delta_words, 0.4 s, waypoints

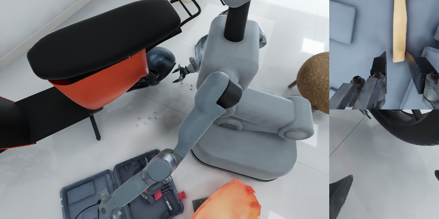R 69 1139 971, -80 60 -2, 0 2 100, 101. L -323 1224 30, -28 96 -4, 76 24 61, 26. Camera 1244, 0 86 51, 100 -1 0

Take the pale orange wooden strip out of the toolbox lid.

L left 1 away 1 tipaway 0 close 26
